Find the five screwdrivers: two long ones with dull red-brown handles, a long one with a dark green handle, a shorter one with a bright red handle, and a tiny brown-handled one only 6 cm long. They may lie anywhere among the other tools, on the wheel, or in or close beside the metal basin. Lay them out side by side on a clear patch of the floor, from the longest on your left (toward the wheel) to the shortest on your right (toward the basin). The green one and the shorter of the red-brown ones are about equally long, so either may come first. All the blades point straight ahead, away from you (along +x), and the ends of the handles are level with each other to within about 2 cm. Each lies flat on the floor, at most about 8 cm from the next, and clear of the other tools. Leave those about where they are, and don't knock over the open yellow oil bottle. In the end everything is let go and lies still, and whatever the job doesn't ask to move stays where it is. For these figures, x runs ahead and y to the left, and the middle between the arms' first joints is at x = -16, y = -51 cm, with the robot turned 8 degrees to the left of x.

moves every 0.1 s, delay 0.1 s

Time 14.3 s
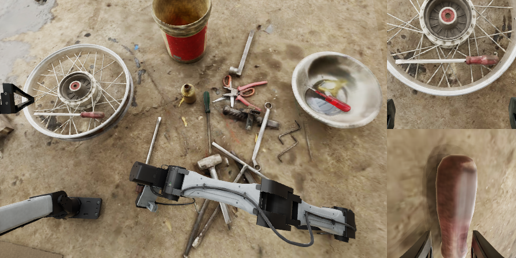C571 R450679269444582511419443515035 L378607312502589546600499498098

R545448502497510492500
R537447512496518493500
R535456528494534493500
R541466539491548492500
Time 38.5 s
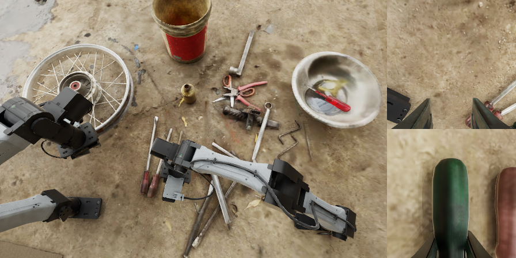C571 R473681262466586461406471518034 L415647287497600500584503555035

R510486499499500497500
R518465498499500497500
R524443497500501497500
R530420506502504499500
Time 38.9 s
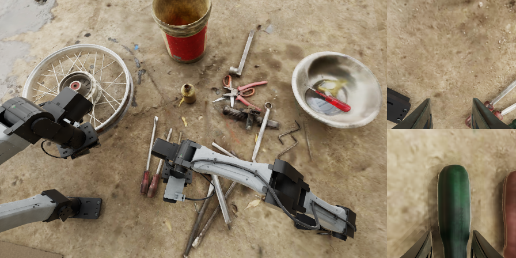C571 R476678260471586459405476518034 L415647287497600500584503555035

R534407515504508501500
R551413528506514499500
R566427540507520496500
R579454546506525493500
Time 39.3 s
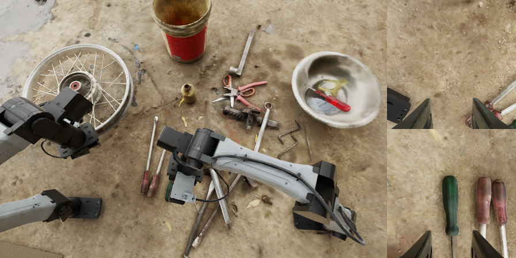C571 R488650265464586464407472525034 L415647287497600500584503555035

R581472548507528492500
R582488546506530490505
R579494546507531491505
R578496546507533491505
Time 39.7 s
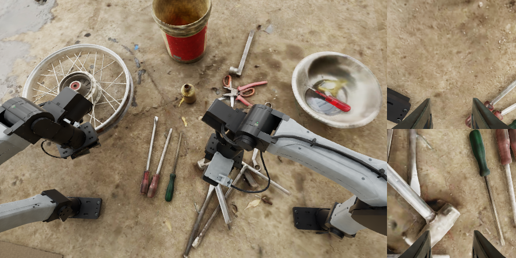C571 R516644278465591476415480549038 L415647287497600500584503555035

R579496546507534491500
R579495546507536491500
R580496545506537490500
R581497544505539490500
